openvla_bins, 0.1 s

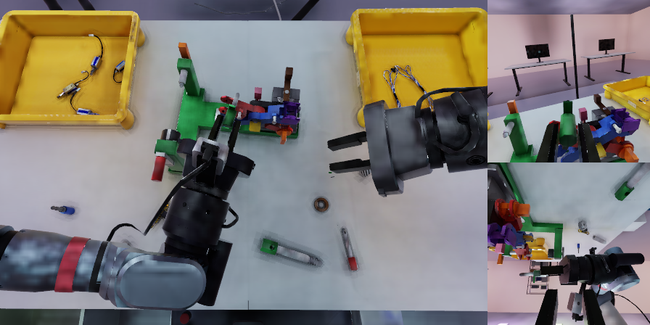R 134 -8 391, -78 18 60, -1 96 -29, 21. L -26 -66 446, 30 -93 21, 95 30 1, 16. Camera 602, 0 -29 -96

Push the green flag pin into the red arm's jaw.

128 128 128 128 128 128 125 127 129 128 128 128 125 0
